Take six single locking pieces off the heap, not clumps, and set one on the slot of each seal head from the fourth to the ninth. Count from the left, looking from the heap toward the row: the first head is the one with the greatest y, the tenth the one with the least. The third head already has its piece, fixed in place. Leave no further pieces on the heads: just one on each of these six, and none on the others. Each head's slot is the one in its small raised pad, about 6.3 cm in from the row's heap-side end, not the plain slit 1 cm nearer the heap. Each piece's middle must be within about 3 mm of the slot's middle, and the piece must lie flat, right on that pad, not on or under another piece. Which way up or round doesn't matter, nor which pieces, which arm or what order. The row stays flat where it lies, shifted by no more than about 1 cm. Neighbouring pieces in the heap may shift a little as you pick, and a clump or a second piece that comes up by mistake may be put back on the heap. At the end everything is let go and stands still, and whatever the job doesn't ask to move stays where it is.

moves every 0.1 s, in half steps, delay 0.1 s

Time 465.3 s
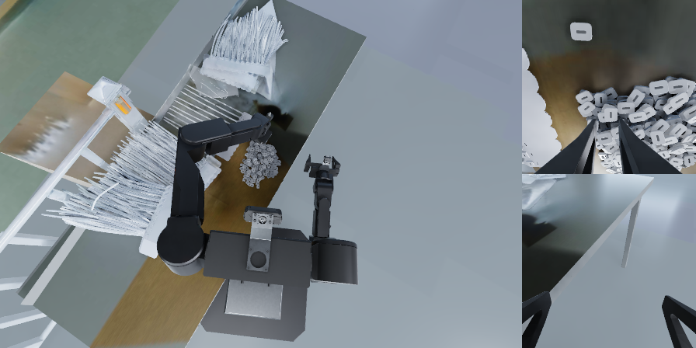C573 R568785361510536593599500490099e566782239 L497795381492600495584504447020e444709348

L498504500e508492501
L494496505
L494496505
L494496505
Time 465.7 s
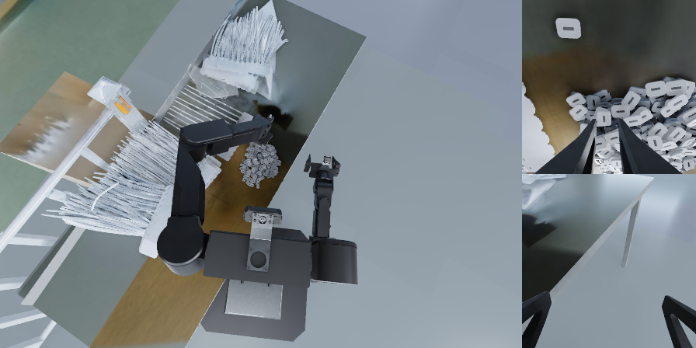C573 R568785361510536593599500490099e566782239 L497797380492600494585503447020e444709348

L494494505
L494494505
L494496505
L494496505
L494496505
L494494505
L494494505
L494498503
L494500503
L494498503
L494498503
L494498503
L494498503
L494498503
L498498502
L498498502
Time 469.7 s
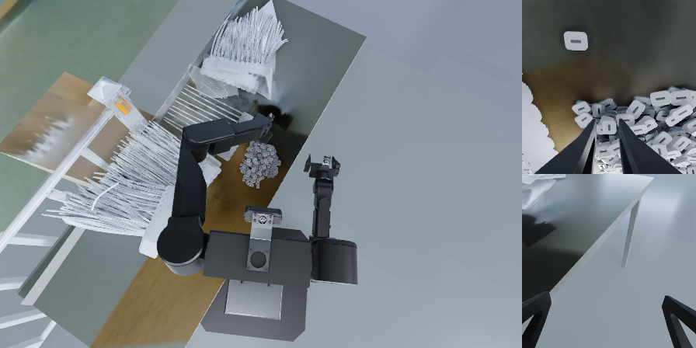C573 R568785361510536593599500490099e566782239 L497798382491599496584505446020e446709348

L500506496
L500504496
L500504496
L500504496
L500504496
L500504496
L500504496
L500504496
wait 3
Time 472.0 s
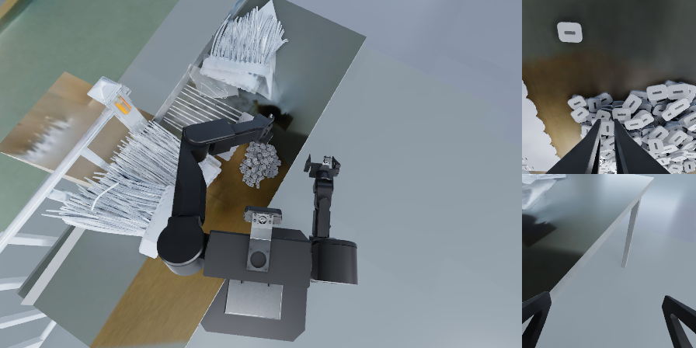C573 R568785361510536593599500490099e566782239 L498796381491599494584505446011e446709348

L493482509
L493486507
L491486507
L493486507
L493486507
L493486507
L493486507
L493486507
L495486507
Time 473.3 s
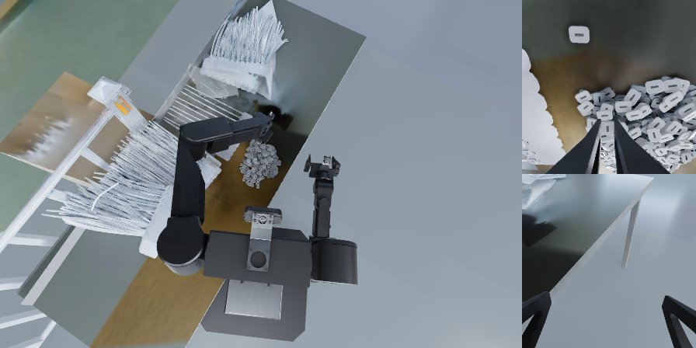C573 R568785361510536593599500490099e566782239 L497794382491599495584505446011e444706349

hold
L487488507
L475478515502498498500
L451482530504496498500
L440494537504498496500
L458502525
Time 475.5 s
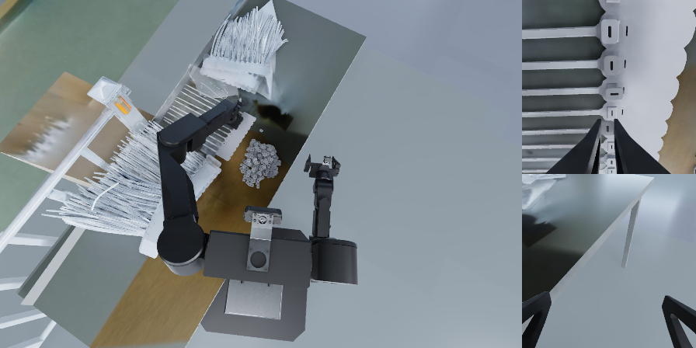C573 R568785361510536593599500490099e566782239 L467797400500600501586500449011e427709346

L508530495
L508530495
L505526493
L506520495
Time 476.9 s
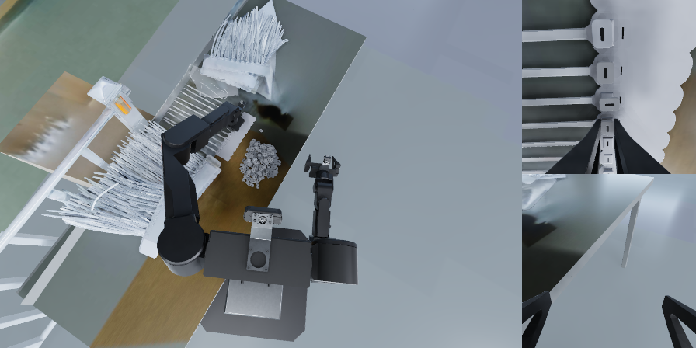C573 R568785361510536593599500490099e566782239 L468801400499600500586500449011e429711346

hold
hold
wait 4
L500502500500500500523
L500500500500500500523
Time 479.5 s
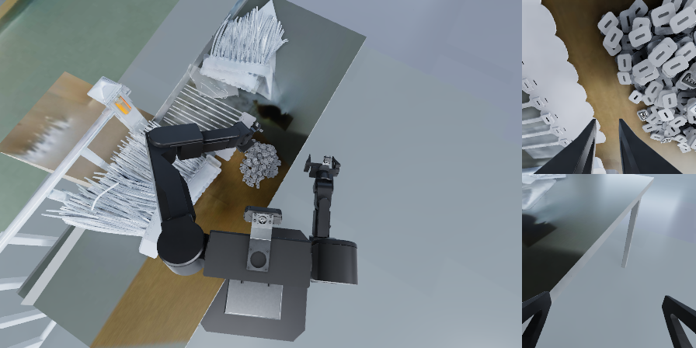C573 R568785361510536593599500490099e566782239 L479792369492600503565508425020e420705344

L513486432501520506500
L516484430500522504500
L519482436504522504500
L516482446502520504500
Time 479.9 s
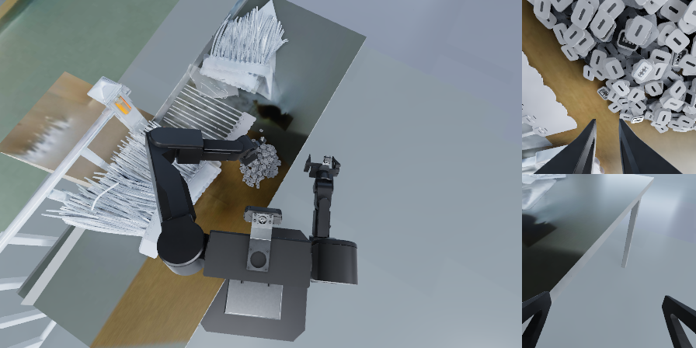C573 R568785361510536593599500490099e566782239 L482791356489599506556511418020e421706344

L519488454502518502500
L520490464502516502500
L516490462502514502500e527484509
L512490477502510502500e523482508
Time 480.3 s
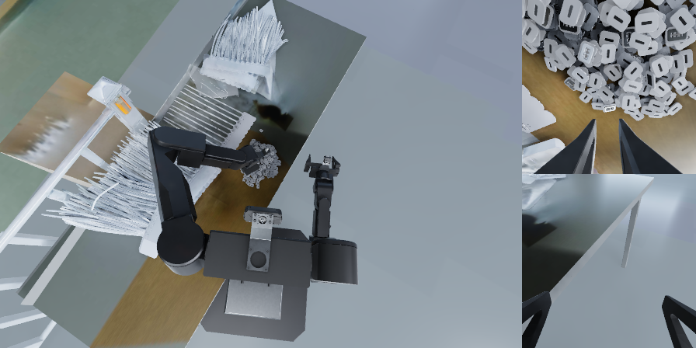C573 R568785361510536593599500490099e566782239 L485791348488599508548512413020e423706345

L509496487502508502500
L508504497502504502500
L506510495
L506510497500504502500
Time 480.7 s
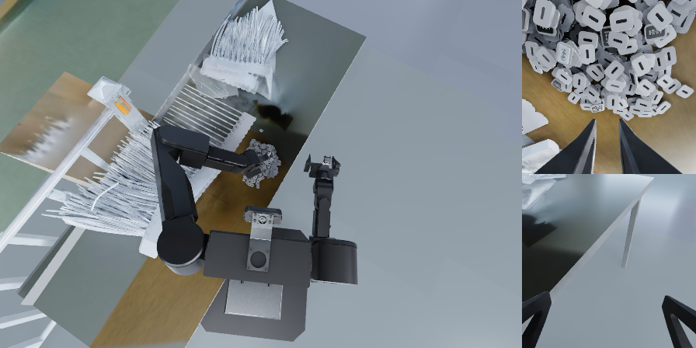C573 R568785361510536593599500490099e566782239 L486792346488599509545513412020e426705346

L502508500
L500510502
L498514502
L498516502
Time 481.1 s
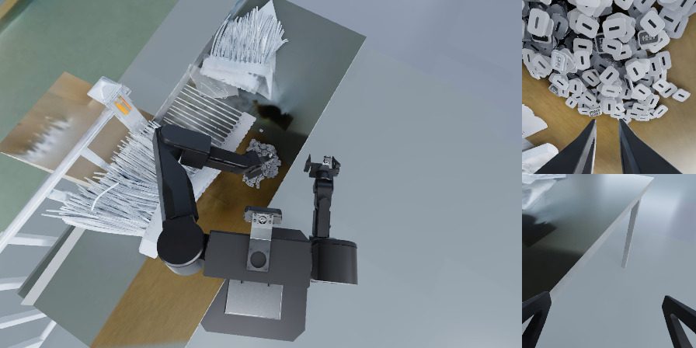C573 R568785361510536593599500490099e566782239 L487793346488599509544514411020e427706346

L498516502
L498510502
L498506502
L498506500
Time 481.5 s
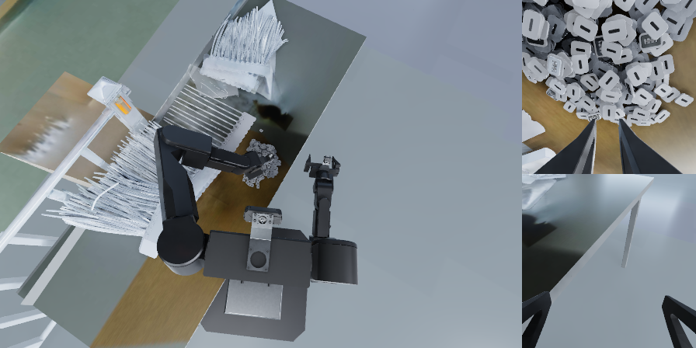C573 R568785361510536593599500490099e566782239 L487794346488599509544513411020e428707346

L498506500
L496506500
L496506500
L496504502
L498502502
hold
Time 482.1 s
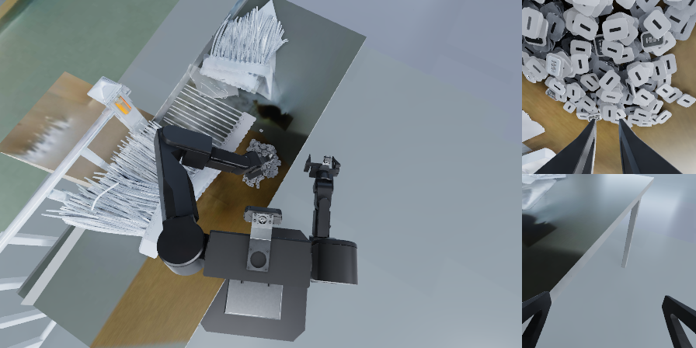C573 R568785361510536593599500490099e566782239 L487794346487599509544514411020e428707346

hold
L502506500
L504512502
L502512500
L500512500
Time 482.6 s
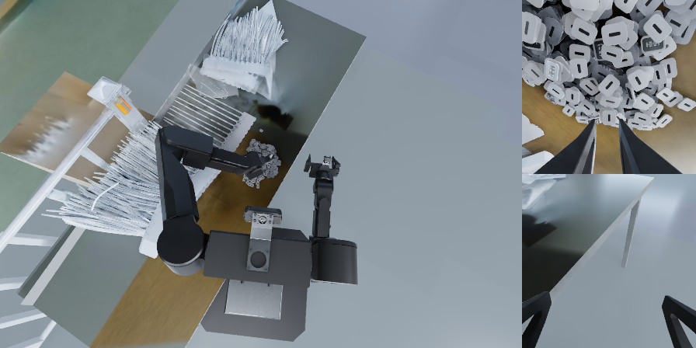C573 R568785361510536593599500490099e566782239 L488796346487599509544514411020e429708346

L502512502
L502510502
L500504500e496512496
Le492510497
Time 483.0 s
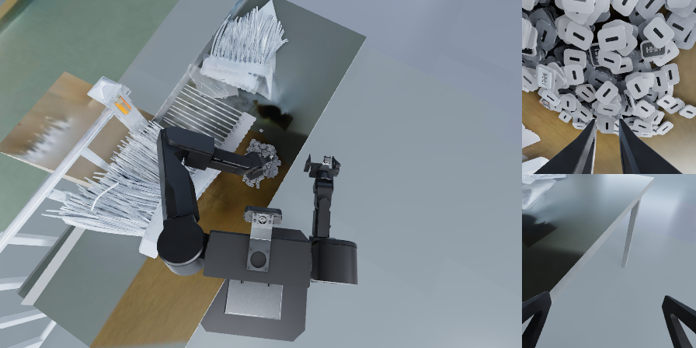C573 R568785361510536593599500490099e566782239 L488797346487599510543515411020e430709346

hold
L496498502
L498498504
L498498504
L496498504
L496498504
L496498504
L496498504
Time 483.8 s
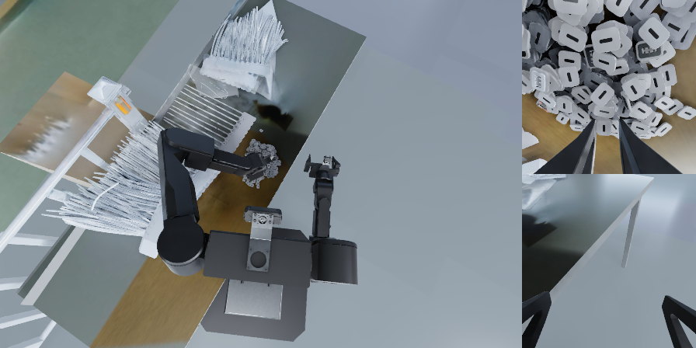C573 R568785361510536593599500490099e566782239 L488798346487599509543514411020e430710346

L496498504
hold
hold
hold
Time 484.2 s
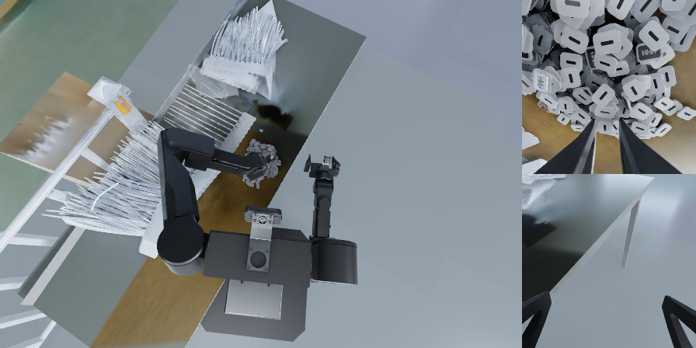C573 R568785361510536593599500490099e566782239 L489798346488599509543514411020e429710346

L496500500500500500490
L496500500500500500490
hold
hold
hold
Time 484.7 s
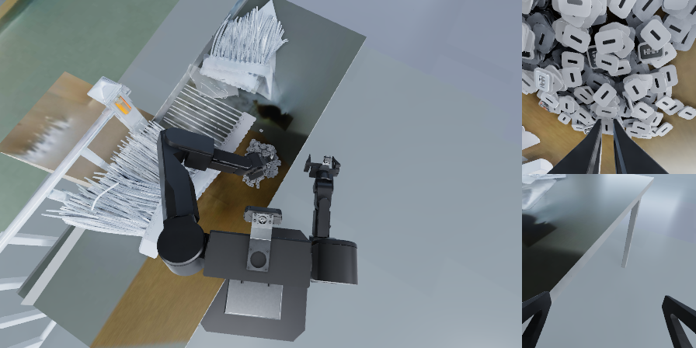C573 R568785361510536593599500490099e566782239 L488798346487599509543514411010e429710346

hold
L498490504
L499482506
L498468504
L500460498
L504464500
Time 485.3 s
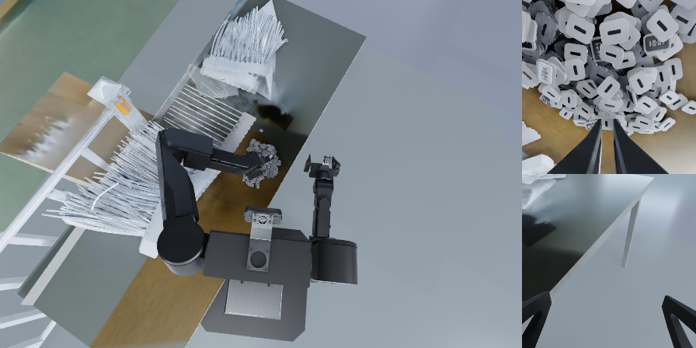C573 R568785361510536593599500490099e566782239 L486796345486599507544513411010e428709346

L508474503
L506484501
L506486501
L504490504
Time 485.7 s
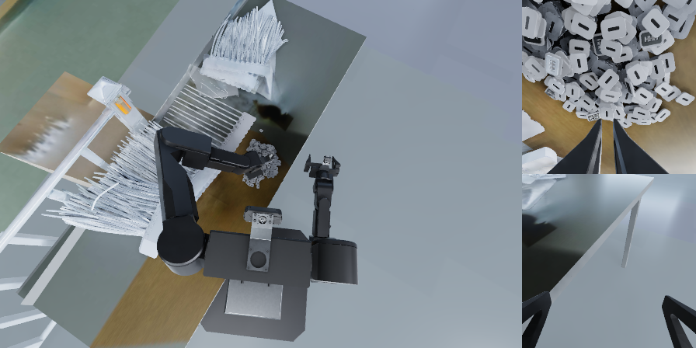C573 R568785361510536593599500490099e566782239 L487794346487599508544513411010e427708346

L504490502
L504490502
L504490504
L504490502
L504490504
L504490502
L504490504
L504490504
L504490502
L504472502502500500511
L502456502502502500511
L498468500504502498506
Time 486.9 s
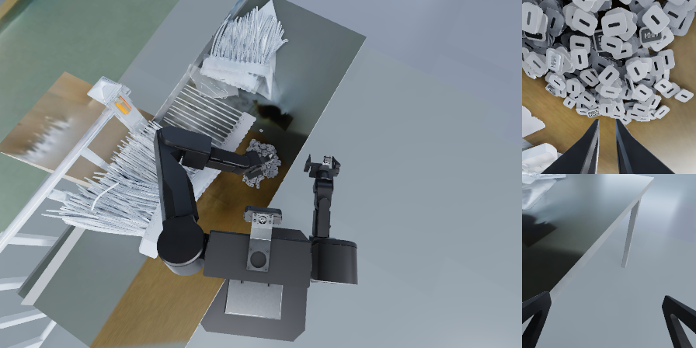C573 R568785361510536593599500490099e566782239 L487791345486599508544513411020e427707346

L489494495
L489506489
L497510494
L502514498
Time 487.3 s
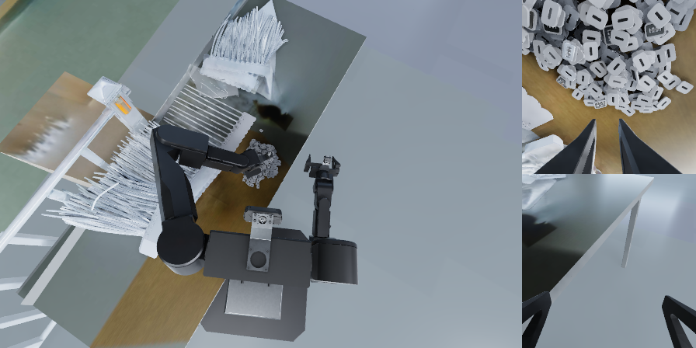C573 R568785361510536593599500490099e566782239 L486790346487599510545515412020e425705346

L502518500
L504522496
L504522500
L502520502
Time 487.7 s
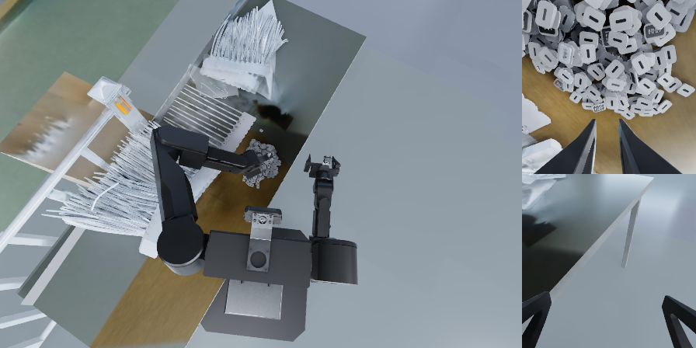C573 R568785361510536593599500490099e566782239 L485792346487599510545514412020e425706346

L504518500
L506518499
L508516497
L508512497
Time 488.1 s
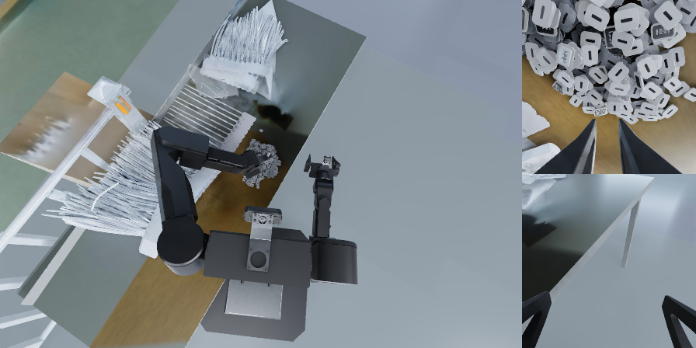C573 R568785361510536593599500490099e566782239 L485793347487599510545514412020e425707346

L508508495
L508508495
L508508495
L508508495
L508508495
L508508495
L506506497
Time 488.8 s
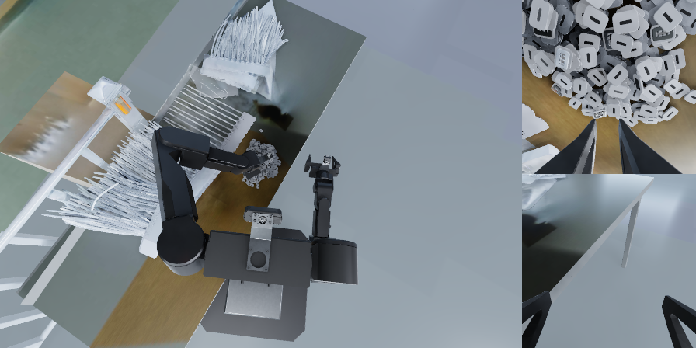C573 R568785361510536593599500490099e566782239 L486794346487599510544514411020e426707346

hold
hold
hold
L502506500
L504512500
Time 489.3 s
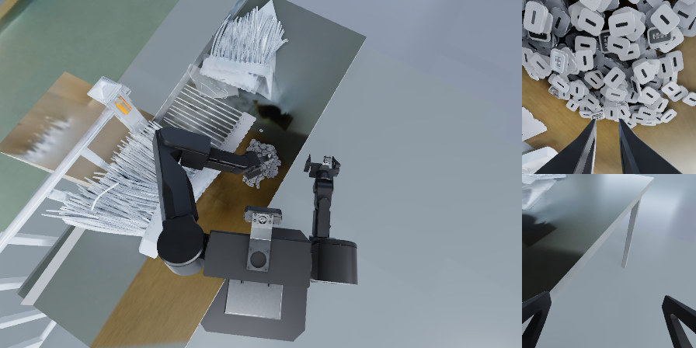C573 R568785361510536593599500490099e566782239 L486795346487599510544515412020e427708346

L504510500
L504510500
L504512502
L504510500
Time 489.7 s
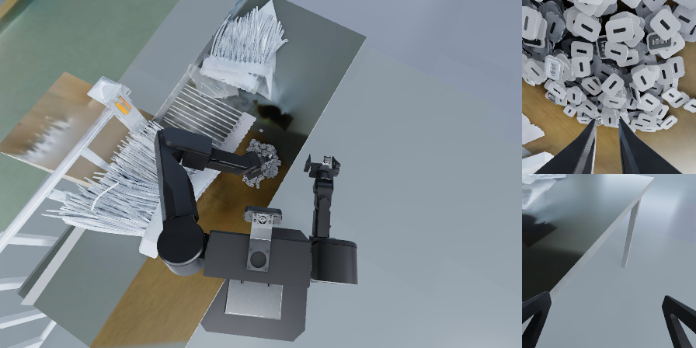C573 R568785361510536593599500490099e566782239 L487797347487599510544515411020e428709346

L500506498
hold
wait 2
L500500500500500500491
L500500500500500500491
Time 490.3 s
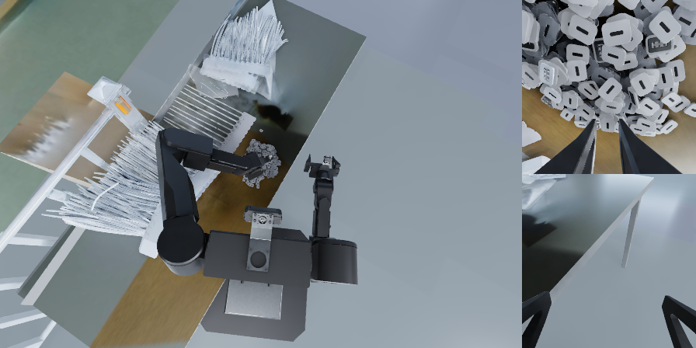C573 R568785361510536593599500490099e566782239 L487798346487599510544514411016e428710346

L500500500500500500495
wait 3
L500490504
L499482508
L499468506
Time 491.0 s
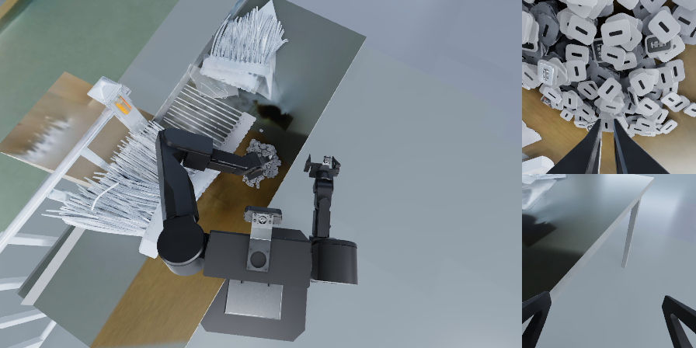C573 R568785361510536593599500490099e566782239 L487798346487599509543514411011e428709346

L496458500
L502462504
L503472506
L496484504
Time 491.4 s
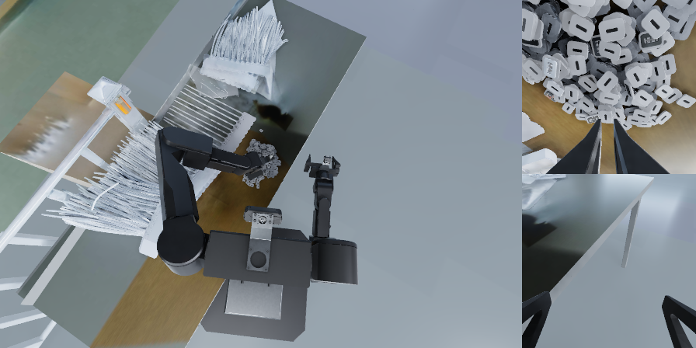C573 R568785361510536593599500490099e566782239 L487795346486599509543514411011e428708346

L496484504
L496484504
L496484504
L496484504
L498488504
L498492502
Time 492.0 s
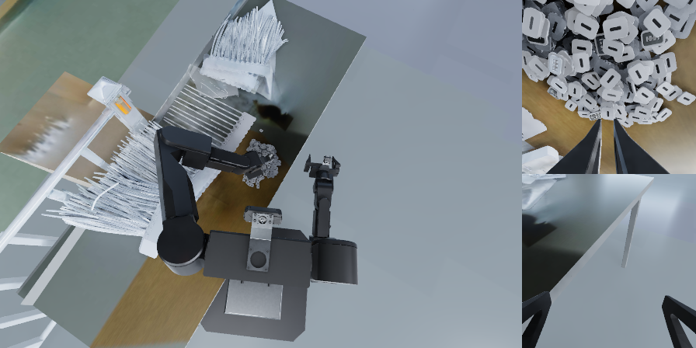C573 R568785361510536593599500490099e566782239 L487793346487599509544514411011e427707346

hold
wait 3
L500480500500500498510
L500464500500500500510
L498478496500500500506
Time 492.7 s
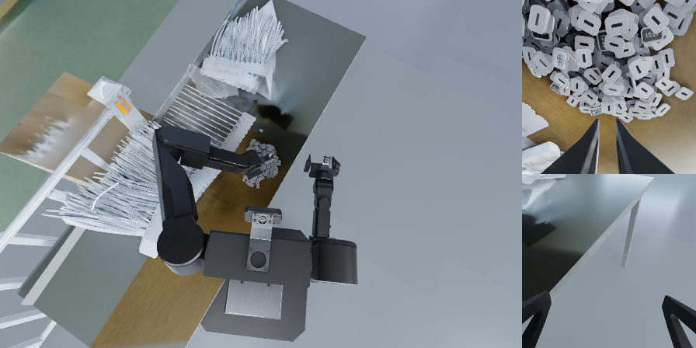C573 R568785361510536593599500490099e566782239 L486790346486599509544514411019e426706346

L495504489500502498500
L493524487
L495526492
L497528494
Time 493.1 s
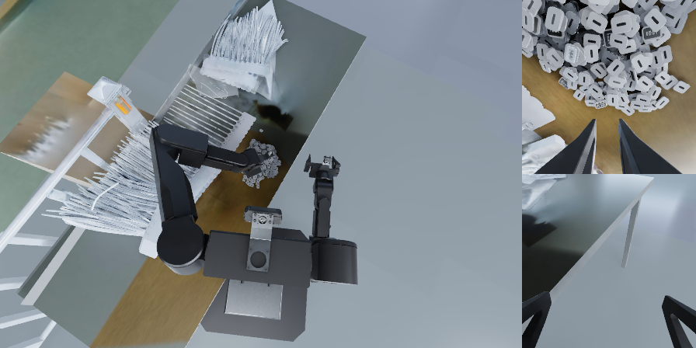C573 R568785361510536593599500490099e566782239 L486788346488599510544514411020e425704346

L499532494
L499532494
L500530498
L500528498
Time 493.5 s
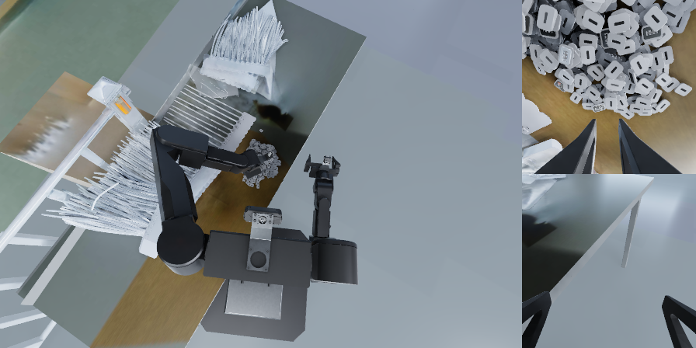C573 R568785361510536593599500490099e566782239 L486791346488599510544514411020e425705346

L502530498
L504526496
L503522494
L503518494
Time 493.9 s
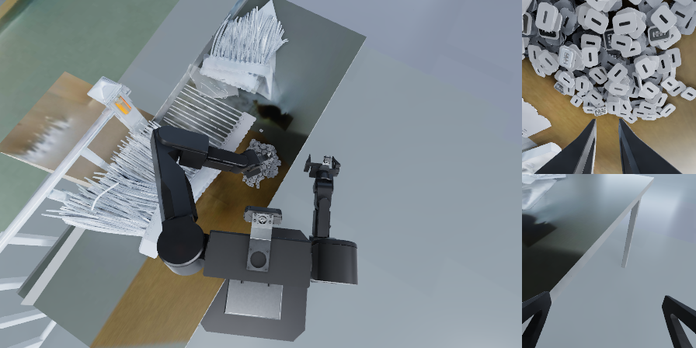C573 R568785361510536593599500490099e566782239 L486792347488599510544514411020e425706346

L503518494
L503518494
L503518494
L503518494
L503514494
L502506498
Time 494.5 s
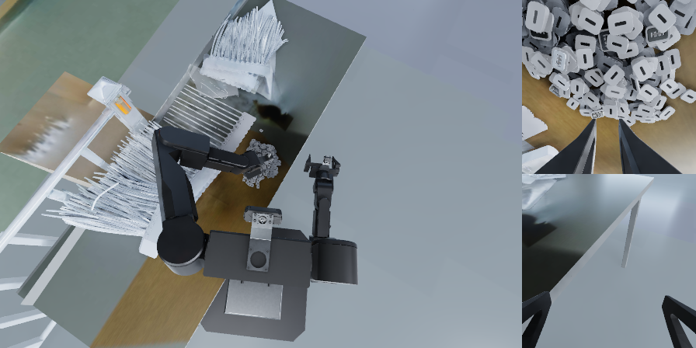C573 R568785361510536593599500490099e566782239 L486794346487599509544514411020e426707346

hold
hold
L502508502
L504514502
L504518500
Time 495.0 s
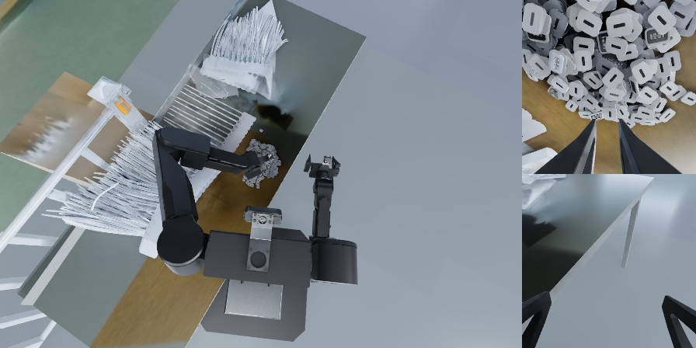C573 R568785361510536593599500490099e566782239 L486795346488599509544514411020e427708346

L504518500
L502510500
L500504500
hold
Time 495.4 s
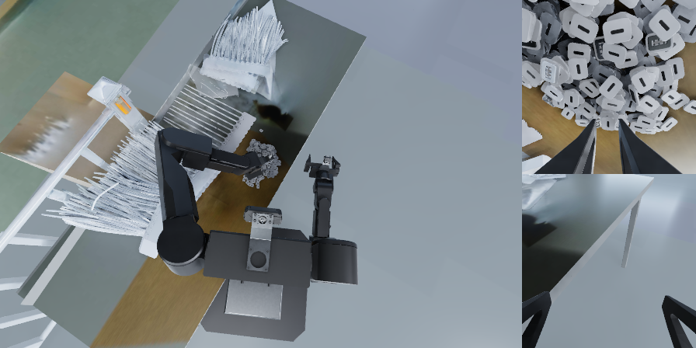C573 R568785361510536593599500490099e566782239 L487797346487599509544514411020e427709346

hold
L500502500500500500491
L500502500500500500491
L500502498500500500495
hold
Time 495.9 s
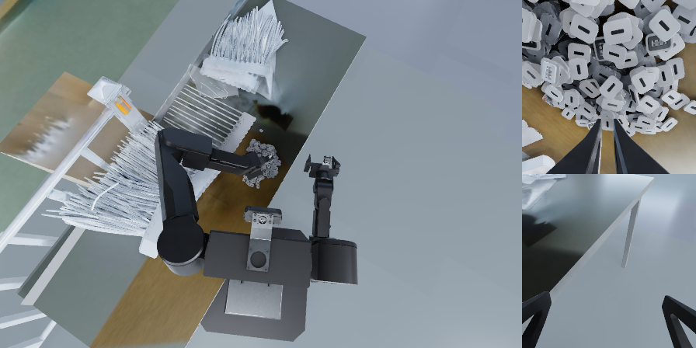C573 R568785361510536593599500490099e566782239 L487797346488599509544514411011e427709346

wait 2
L500494502
L499484506
L498470504
L498460500
L502464502
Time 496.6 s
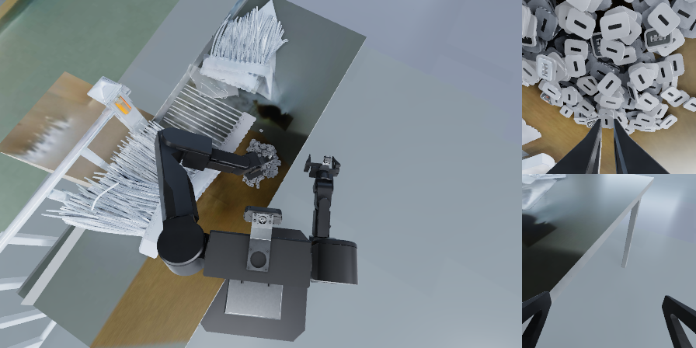C573 R568785361510536593599500490099e566782239 L486796345486599508543513411011e427709346

L503472506
L497482508
L495484507
L497484506
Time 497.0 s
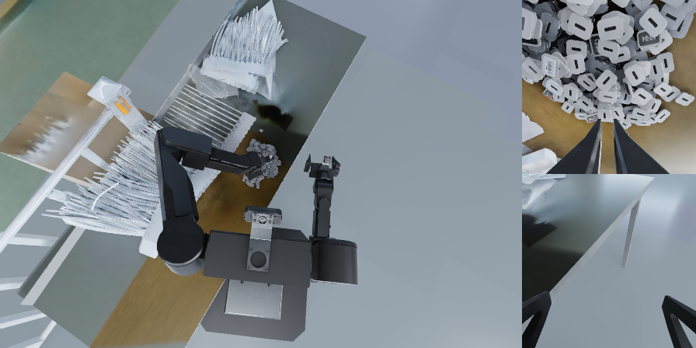C573 R568785361510536593599500490099e566782239 L487795345487599508543513411011e427708346

L497484506
L497484506
L497484506
L497484506
L497484506
L497484506
L499486506
L498492502
hold
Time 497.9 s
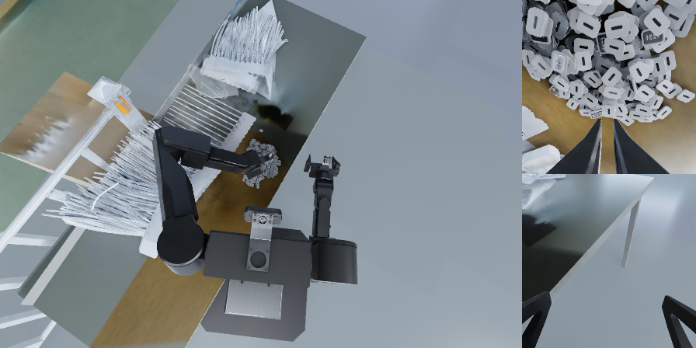C573 R568785361510536593599500490099e566782239 L487793346487599509543513411011e426707346

hold
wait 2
L502480498500492500510
L506460495500484498510
L515466492503476494506
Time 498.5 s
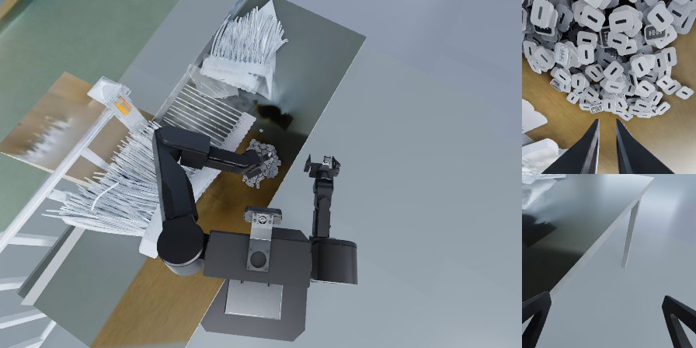C573 R568785361510536593599500490099e566782239 L486789346486599507549513414019e426706346

L515484488503468492500
L516504476497468492500
L519514470495470492500e520528500
L518526464495470494500e524534499
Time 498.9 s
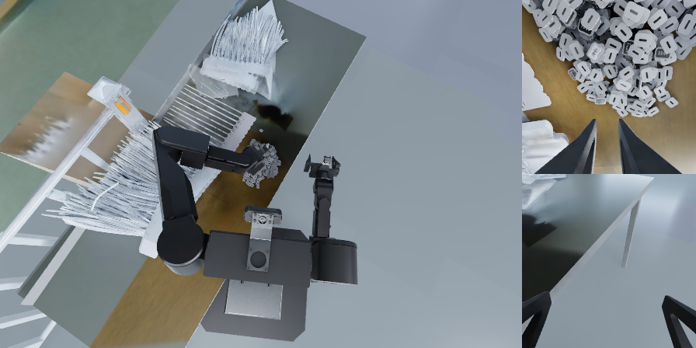C573 R568785361510536593599500490099e566782239 L487785346490599507572512432020e426707346

L525520471501472494500
L528524465497472492500
L526524465497472492500
L527524469499470492500
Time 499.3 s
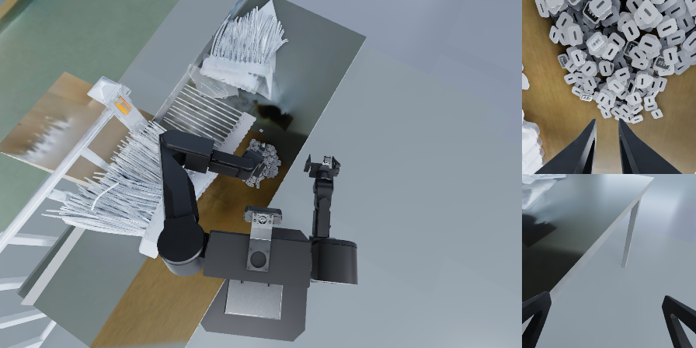C573 R568785361510536593599500490099e566782239 L489788344491599508587512453020e428714345

L529526469499470492500
L525532473497482494500
L522534481496494496500
L515530492498496498500
